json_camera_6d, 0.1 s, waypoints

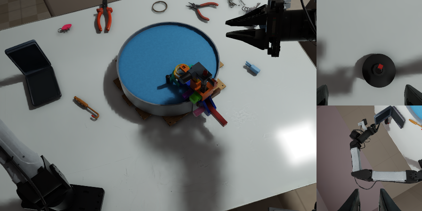R 150 -155 570, -94 -5 33, 13 84 52, 22. L -550 -136 831, -19 27 94, 98 16 16, 77. Camera 737, -7 -47 -88
{"right": {"position": [0.150, -0.155, 0.570], "rotation": [0.301, -0.537, 0.788, 0.135, 0.842, 0.522], "gripper": 0.022}, "left": {"position": [-0.550, -0.136, 0.831], "rotation": [0.106, -0.950, 0.294, 0.975, 0.156, 0.155], "gripper": 0.077}}

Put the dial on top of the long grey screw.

{"right": {"position": [0.150, -0.155, 0.570], "rotation": [0.299, -0.540, 0.787, 0.136, 0.840, 0.525], "gripper": 0.022}, "left": {"position": [-0.547, -0.116, 0.848], "rotation": [0.025, -0.927, 0.373, 0.983, 0.089, 0.157], "gripper": 0.077}}
